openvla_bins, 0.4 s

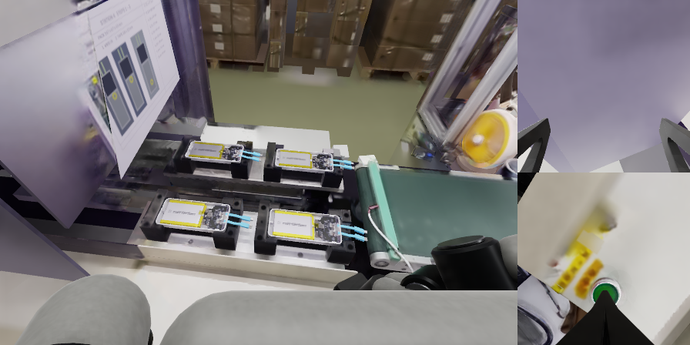R 146 275 442, -30 77 57, -47 -64 61, 0. L -406 45 191, -26 -44 86, -4 89 45, 89. Base. Camera 676, 1 -69 -72

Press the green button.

128 133 130 126 129 129 1 128 128 128 128 128 128 252 128 128 128
